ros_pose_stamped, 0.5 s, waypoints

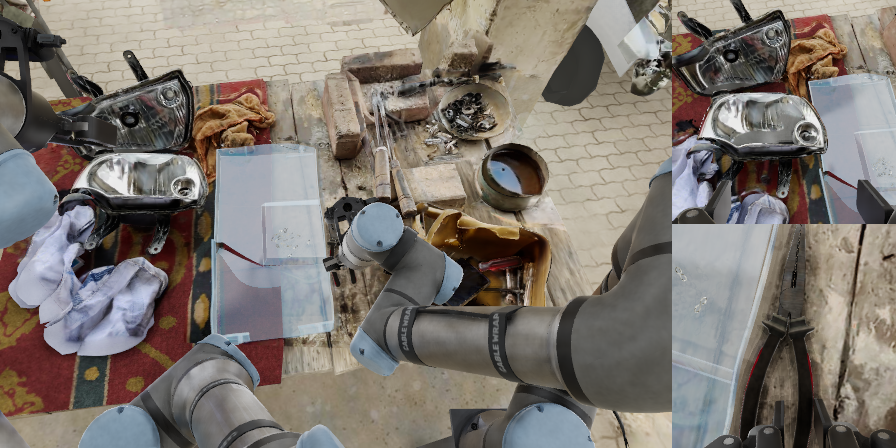R 381 -35 26, 25 9 -96, 36 -93 0, 23. L 377 363 429, 49 0 -87, -2 -100 -1, 88. Camera -38 17 923, 50 -2 -87, -1 -100 2
right_pose: {position: {x: 0.3812, y: -0.0355, z: 0.0255}, orientation: {x: -0.975, y: -0.179, z: -0.132, w: 0.024}}
right_gripper: {position: 0.0232}
left_pose: {position: {x: 0.3775, y: 0.3629, z: 0.4294}, orientation: {x: -0.967, y: 0.011, z: -0.254, w: 0.005}}
left_gripper: {position: 0.0876}

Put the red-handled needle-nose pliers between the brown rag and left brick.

right_pose: {position: {x: 0.3813, y: -0.0365, z: 0.0180}, orientation: {x: -0.975, y: -0.179, z: -0.131, w: 0.024}}
right_gripper: {position: 0.0002}
